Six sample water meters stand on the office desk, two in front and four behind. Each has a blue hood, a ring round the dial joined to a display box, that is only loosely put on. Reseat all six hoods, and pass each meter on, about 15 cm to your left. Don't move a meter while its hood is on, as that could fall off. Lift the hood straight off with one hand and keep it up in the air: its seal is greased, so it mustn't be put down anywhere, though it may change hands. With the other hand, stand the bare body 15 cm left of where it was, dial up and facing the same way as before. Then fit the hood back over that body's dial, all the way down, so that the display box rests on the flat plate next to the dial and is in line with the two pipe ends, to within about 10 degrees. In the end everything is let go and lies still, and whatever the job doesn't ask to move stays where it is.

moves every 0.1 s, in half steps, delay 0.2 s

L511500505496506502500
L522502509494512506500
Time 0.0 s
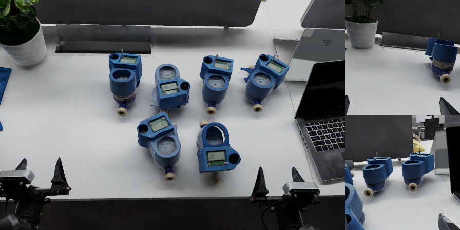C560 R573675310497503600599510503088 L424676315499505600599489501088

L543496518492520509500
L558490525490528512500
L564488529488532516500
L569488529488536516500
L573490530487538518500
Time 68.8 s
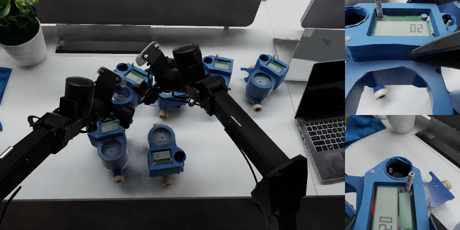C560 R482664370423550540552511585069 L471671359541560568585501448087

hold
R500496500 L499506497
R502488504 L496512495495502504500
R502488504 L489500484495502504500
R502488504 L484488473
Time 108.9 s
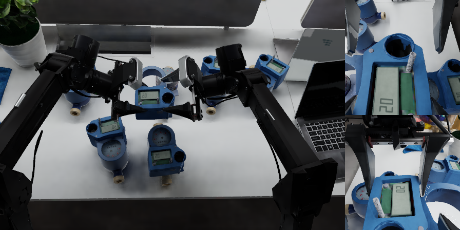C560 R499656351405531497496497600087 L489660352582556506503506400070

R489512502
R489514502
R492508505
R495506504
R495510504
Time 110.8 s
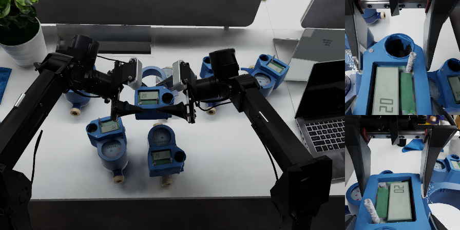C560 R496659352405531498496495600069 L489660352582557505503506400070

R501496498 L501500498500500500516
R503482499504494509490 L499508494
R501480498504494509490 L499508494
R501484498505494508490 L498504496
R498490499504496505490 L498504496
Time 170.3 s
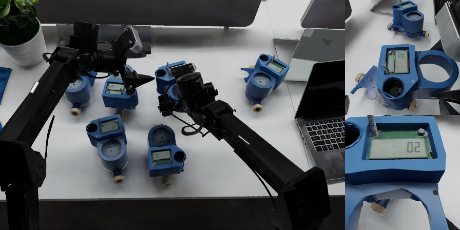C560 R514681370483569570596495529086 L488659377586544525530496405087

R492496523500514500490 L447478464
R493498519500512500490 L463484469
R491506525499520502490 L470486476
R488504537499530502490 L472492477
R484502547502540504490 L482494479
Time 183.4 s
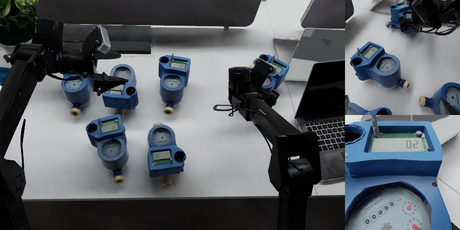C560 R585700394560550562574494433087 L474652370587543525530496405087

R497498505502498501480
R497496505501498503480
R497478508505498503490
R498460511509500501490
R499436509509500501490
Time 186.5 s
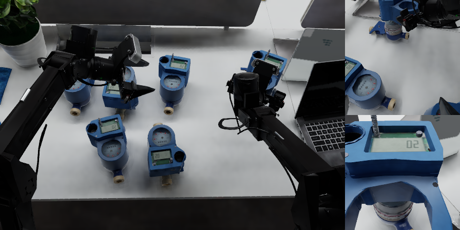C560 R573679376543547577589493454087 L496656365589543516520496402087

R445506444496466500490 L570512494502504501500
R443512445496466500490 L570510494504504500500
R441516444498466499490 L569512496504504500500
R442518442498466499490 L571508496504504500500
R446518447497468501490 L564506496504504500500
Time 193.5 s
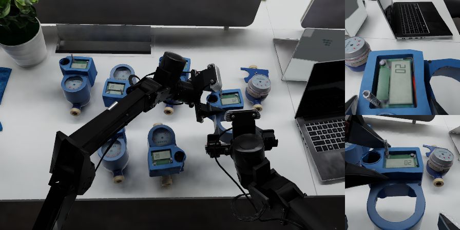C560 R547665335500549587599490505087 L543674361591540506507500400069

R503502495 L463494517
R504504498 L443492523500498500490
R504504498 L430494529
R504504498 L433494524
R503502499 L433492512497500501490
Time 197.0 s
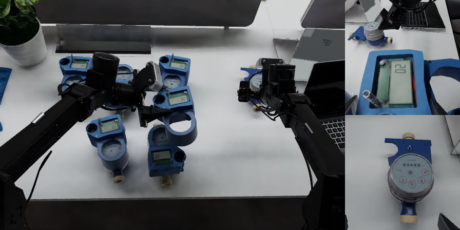C560 R577685379505574567600499494087 L505661351590540516518499402069

R509510515495498504500
R508508514
R506506513496498502500
R507506511
R506506509
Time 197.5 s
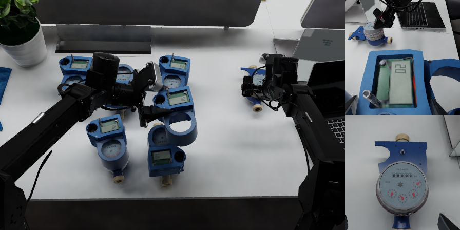C560 R580688384504577564600500493087 L505661351590540516518499402069

R506506509496498502500
R506504509
R502504504
hold
hold
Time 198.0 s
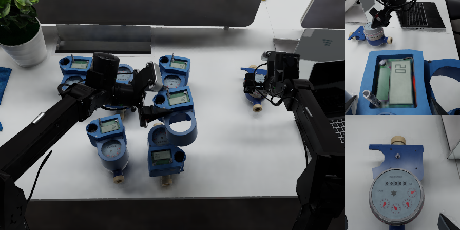C560 R582689386505578563600500493087 L505661351590540516518499402069

hold
hold
hold
hold
hold
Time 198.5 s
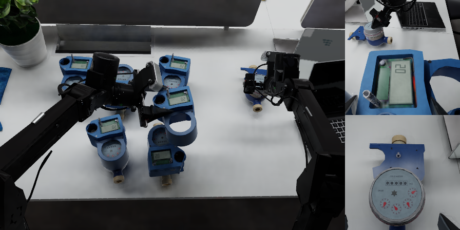C560 R581689386504578562600500494087 L505661351590540516518499402069

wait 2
R502518508
R503536518
R503554528
R502558534
R502548534
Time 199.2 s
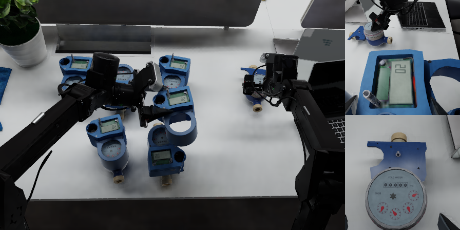C560 R582695388503579561600500494087 L505661351590540516518499402069

R501540529
R502524520
R500514514
R501502510503500499471
R500498507503500499471
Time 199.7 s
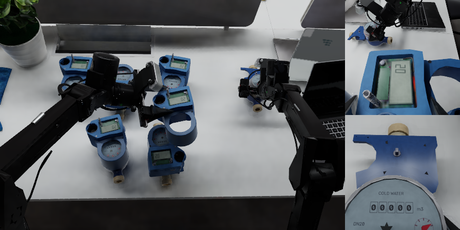C560 R582705393503579561600500494087 L505661351590540516518499402069

R497498505502500501481
R500498504502500501481
R500498504502500501481
R500478512507500500490
R501460522514500500490
R502428527520500498490
R501396536527500498490
R473392535526500500490
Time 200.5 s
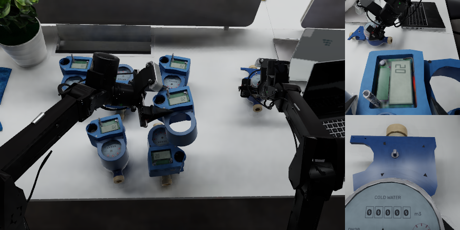C560 R583705393504579561600500494078 L505661351590540516518499402069

R444388536529500499490
R437396531528500501490
R428410528527498503490
R431422527524502503490
R436424526523506501490
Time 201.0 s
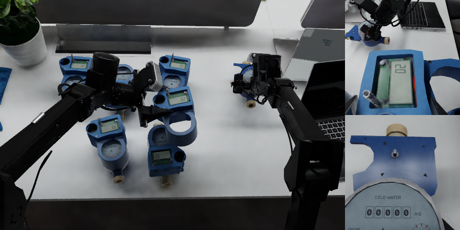C560 R571699394502579562600501496078 L505661351590540516518499402069

R437424529525506502490
R429428531525506502490
R429434531524506503490
R428442528522506502490
R429446526521506504490
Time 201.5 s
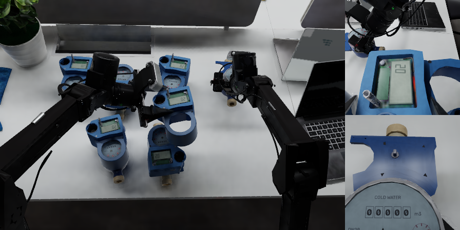C560 R555697394502578563600501496078 L505661351590540516518499402069

R457442527522506502490
R485454531522506502490
R505466534521508501490
R514484530516508501490
R513498520510506499490
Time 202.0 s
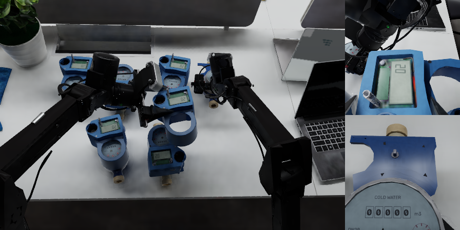C560 R544700393501579561600502497078 L505661351590540516518499402069

R509498513507504497490
R502496511506504499490
R504496509506504499490
R505498508
R504496509506502499514
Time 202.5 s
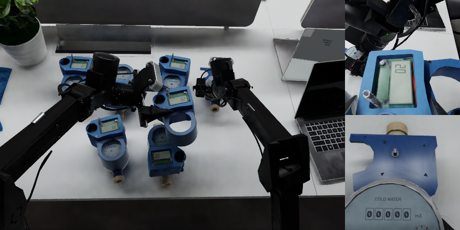C560 R545705393503581559600500495078 L505661351590540516518499402069

R504496509506502499510
R505496508503502499509
R504500500
R506502499
R504504498
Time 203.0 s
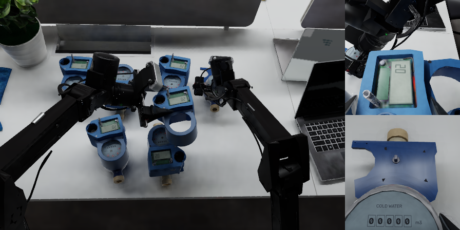C560 R545704394503579561600501495087 L505661351590540516518499402069

R504504498
R503490492
R501476487
R500462481
R497452482
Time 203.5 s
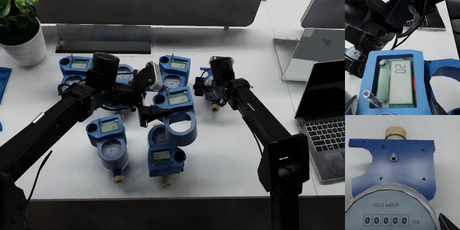C560 R546704393504580560600500495087 L505661351590540516518499402069

R496446476
R498442470
R497446472
R497454475
R498476485
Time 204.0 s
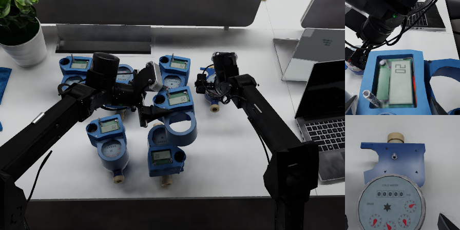C560 R546692388503579561600500494087 L505661351590540516518499402069

R498488492
R499494497
R499494497
R498494499
R498494499
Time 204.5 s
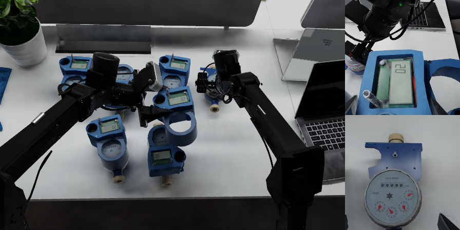C560 R546690386504580560600500494087 L505661351590540516518499402069

R498494499
R498494499
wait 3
R507490488504498500500
R514480478507494500500
R522464465512488500500
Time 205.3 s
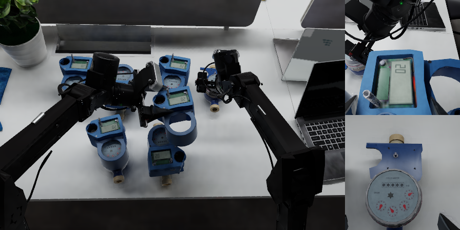C560 R546689385504580560600500494087 L505661351590540516518499402069

R525458457516484501500
R519468470513488501500
R515478465515486498500
R515490446514482497500
R518486442517482496500
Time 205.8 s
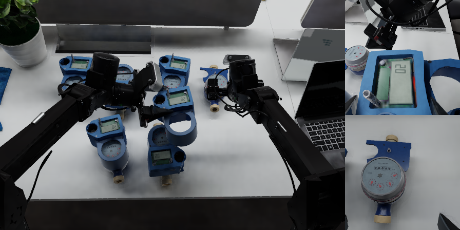C560 R551681375499574568600500502087 L505661351590540516518499402069

R517482447519484496500
R518488442519484496500
R518490442518484495500
R518488442519482496500
R517490440519482496500
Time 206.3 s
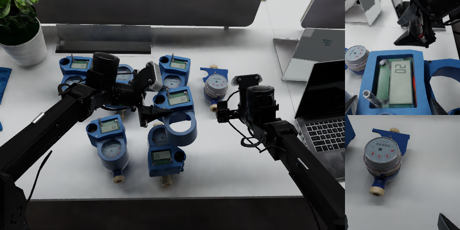C560 R556679359493565575599495513087 L505661351590540516518499402069

R513492449517484496500
R511492453515484495500 L515504514
R512492451515484495500 L528508527500498500490
R509496463512488496500 L546516539497496501490
R504498479508490498500 L555520544497494501490
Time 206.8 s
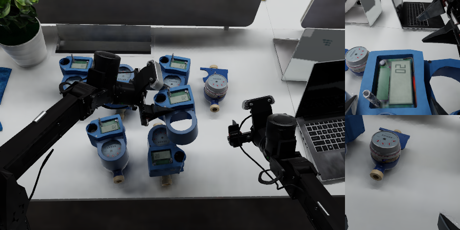C560 R561676345487556582597489522087 L507662354590540516517499402069

R500500488506492499500 L551516542500494500490
R498500496503494499500 L552520538500494500490
L556520538501492498490
R496504502 L563526540501492498490
R496504502 L541516528500494500490
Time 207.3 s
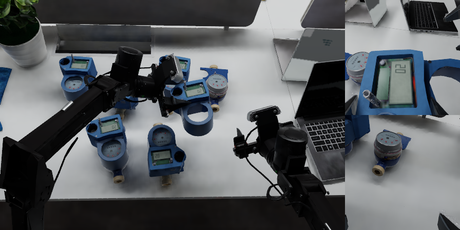C560 R562675341485553584596487525087 L520667363590541518521497402069

R496504502 L540514530500494500490
R496504502 L549514535501492498490
L551520532501492498490
R493490503 L548522526500494500490
R490476505 L543514530501494498490
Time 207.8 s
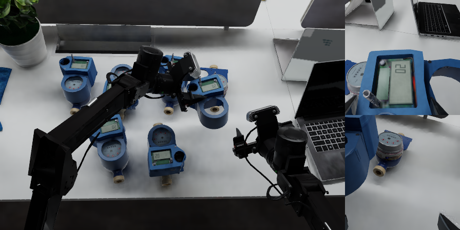C560 R562676341484552584596487526087 L531674370589541521524497403069

R475460513 L525504520
R466458516 L509502508
R475474510 L501496503
R477492509 L500492504
R475502513 L500494504
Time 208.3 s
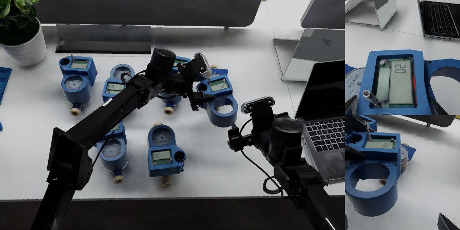C560 R556668344483551584595487528087 L537676373589541522526496404069

R472500515 L501494503
R478496512 L501494503
R486494510 L501494503
R489494510 L502496501
R489494510 L500496500
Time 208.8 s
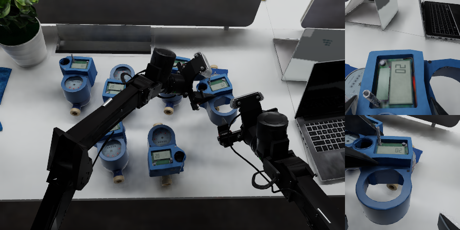C560 R550669347483553583595487528087 L537676374588541523527497404069

R486494510 L500496500
R486494510
R487494509
R491494506
R498494503
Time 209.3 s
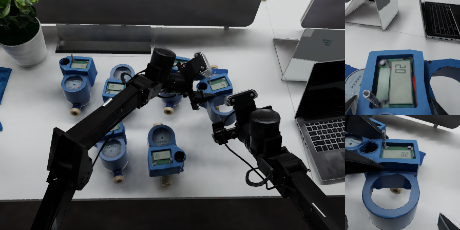C560 R547669348483553583595487528087 L537676374588540524527497404069

R501492503
R501492503
R501494503
R501494503
R502496501
hold
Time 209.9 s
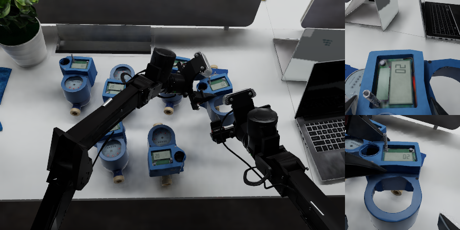C560 R547669349484553583595487527087 L537676374588540524527497404069

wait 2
R499516509499500502500
R495534518498500503500
R492550528497500505500
R493550529497498505500
R495534523
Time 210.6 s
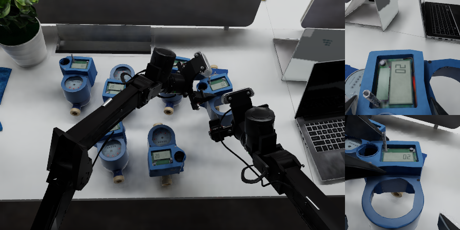C560 R546674352484553583596488526087 L537676374588540524527497404069

R494524520
R494522520
R495520518
R495512516
R496508514
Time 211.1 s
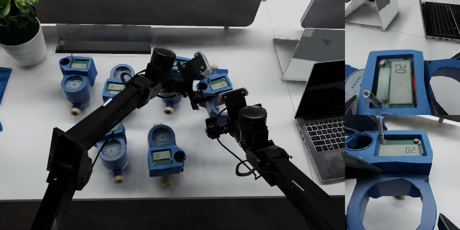C560 R545681357483554582596490527087 L537676374588540524527497404069

R496508514
R496510514
R498506511
R497506508
R496506510
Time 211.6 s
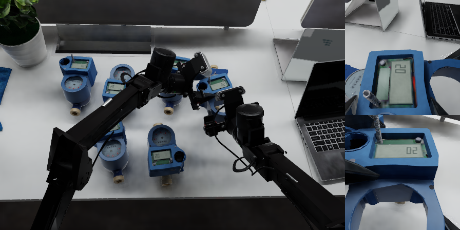C560 R545683360483554582596490527087 L537676374588540524527497404069

R497504508501498503479
R500502504502498501479
R499500502502500501480
R497500501502500501480
R499500502501500503480
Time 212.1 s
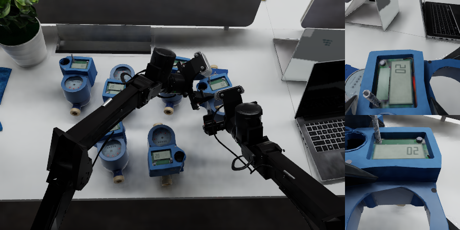C560 R544684361483554583596490527087 L536676374588540524527497404069

hold
hold
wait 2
L501500498499500502514
L501500498500500500513
L501500498499500502511
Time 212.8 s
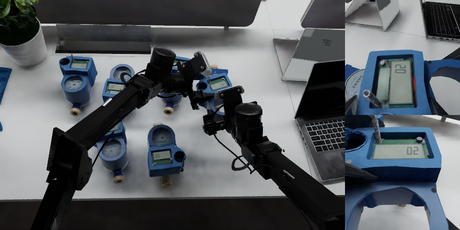C560 R544684361482553583596491527086 L536676374588540524527497404071

R500492500 L498512503
R499492502 L494518506497496505500
R499492502 L496518507
R499492502 L485502502
R499494502 L475486498
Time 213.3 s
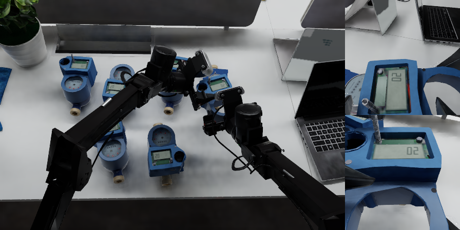C560 R544685361482554582596491526086 L537673373589539523526498404081

R499494502 L456468491
R499494502 L440448486
R499494502 L455458488
L454470483501498498500
L446480473497494501500
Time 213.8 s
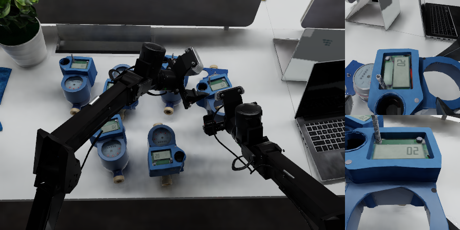C560 R544684361482554582596491527086 L527667373588540525529497404081

L443474478500494500500
L440470479503486499500
L436482474502480501500
L430486472499474502500
L456486487502482501500
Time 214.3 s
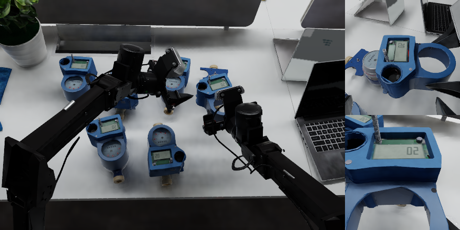C560 R544684361482554582596491526086 L514665365584544531537495407081

L454488487502482501500
L442494480498478503500
L430490472498474503500
L452486486500482500500
L452492486499482502500
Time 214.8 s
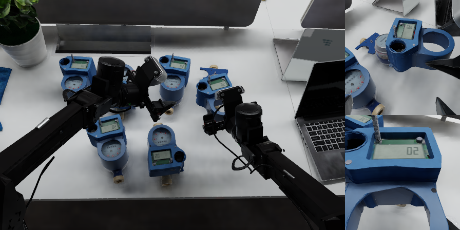C560 R544684361482554583596491526086 L501663359577546544551495414081

L441496477498478503500
L428492471498474503500
L451494483499482502500
R511496505 L451500483496482502500
R521492511 L441502477495478504500
